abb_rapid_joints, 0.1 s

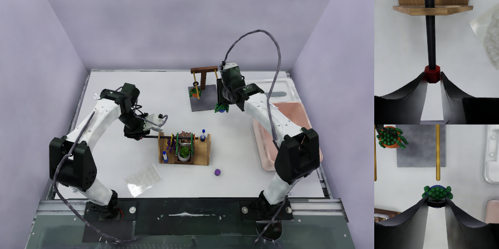R joints 24 97 84 -34 13 13, 419 -152 183, 70 6 -71, 10 -100 1, 26. L joints -17 91 76 -70 20 76, 271 201 126, -2 -35 -94, -100 4 0, 22. Camera -174 6 948, 52 0 -86, 0 -100 0
T_ROB_R: MoveAbsJ [24.1,97.3,84.2,-34.0,13.1,13.1], vmax, fine, tool0;
T_ROB_R: g_MoveTo 25.9;
T_ROB_L: MoveAbsJ [-16.6,91.1,75.6,-69.7,20.3,75.7], vmax, fine, tool0;
T_ROB_L: g_MoveTo 21.8;

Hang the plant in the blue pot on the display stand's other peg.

T_ROB_R: MoveAbsJ [23.0,97.8,81.8,-30.3,11.1,11.5], vmax, fine, tool0;
T_ROB_R: g_MoveTo 0.0;
T_ROB_L: g_MoveTo 0.0;
